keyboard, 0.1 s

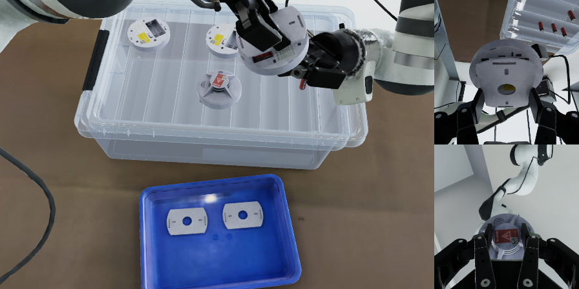R 78 458 405, -76 -45 -46, 56 -11 -82, 45. L 73 392 405, 59 79 12, -18 -1 98, 60. Camera 910, -1 87 50, 100 1 0

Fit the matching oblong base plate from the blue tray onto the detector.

R> x40 L> d1 f4 x40
